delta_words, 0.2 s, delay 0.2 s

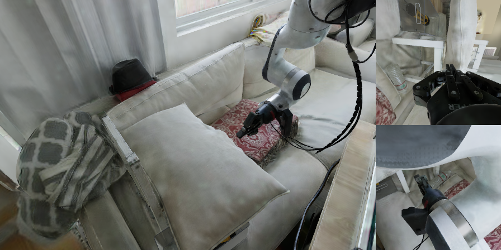R 171 599 552, -81 29 -52, -25 -96 -15, 7. Camera 925, -4 69 72, 100 6 0

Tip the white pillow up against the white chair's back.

R left 34 down 39 near 4 tipnear 4 ccw 1 tipleft 7 close 6
